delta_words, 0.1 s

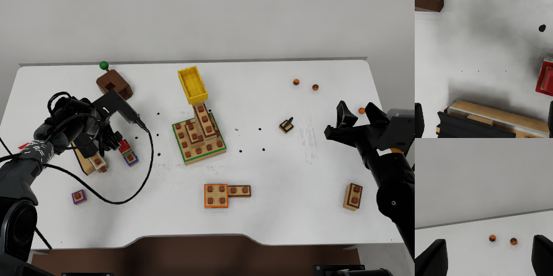R 295 546 333, -3 26 97, 99 13 0, 56. L -290 728 392, -13 92 36, 68 35 -65, 88. Camera 850, -1 90 44, 100 1 0

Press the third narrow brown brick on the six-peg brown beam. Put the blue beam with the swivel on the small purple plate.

R right 20 down 28 near 17 tipnear 6 cw 2 tipright 2 open 1 L right 17 down 4 near 12 tipnear 6 cw 3 tipright 1 open 1
